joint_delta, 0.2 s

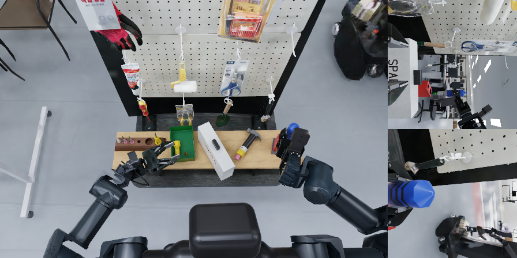R joints -7 -66 15 -143 -95 20 -80, 449 -299 390, 86 -28 -43, -32 -95 -1, 34. L joints 5 54 -21 -111 47 -10 -37, 419 140 321, 42 -91 4, -91 -42 -2, 50. Camera 15 48 1322, 44 1 -90, -1 -100 -2

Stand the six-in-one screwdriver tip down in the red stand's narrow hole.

R501508507509508499491466 L502503495508495508498500
